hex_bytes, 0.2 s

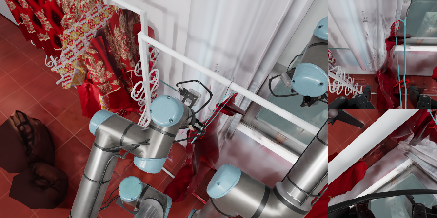R 487 603 449, 28 96 6, -20 0 98, 59. L 102 676 395, 32 86 40, 79 0 -62, 66. Camera 2360, 0 83 55, 100 0 0

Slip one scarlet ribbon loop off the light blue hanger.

7E881F86180184A80B5117E881B82280080F8233CD
